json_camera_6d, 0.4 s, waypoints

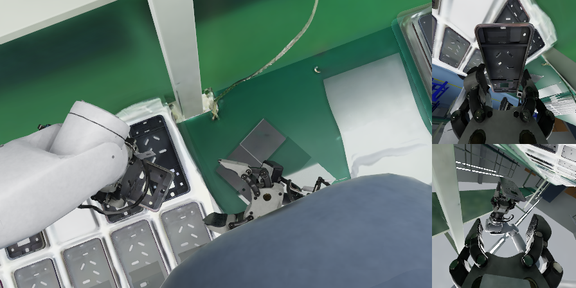R -6 77 898, -96 -26 5, -24 94 23, 97. L -157 49 920, 1 18 98, 40 -90 16, 71. Camera 1068, 0 -18 -98
{"right": {"position": [-0.006, 0.077, 0.898], "rotation": [0.105, -0.209, 0.972, -0.242, 0.943, 0.229], "gripper": 0.097}, "left": {"position": [-0.157, 0.049, 0.920], "rotation": [-0.914, -0.397, 0.079, 0.405, -0.900, 0.161], "gripper": 0.071}}

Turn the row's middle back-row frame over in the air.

{"right": {"position": [-0.016, 0.072, 0.900], "rotation": [-0.002, 0.185, 0.983, -0.275, 0.945, -0.178], "gripper": 0.096}, "left": {"position": [-0.136, 0.040, 0.901], "rotation": [-0.963, -0.266, 0.044, 0.269, -0.948, 0.171], "gripper": 0.030}}
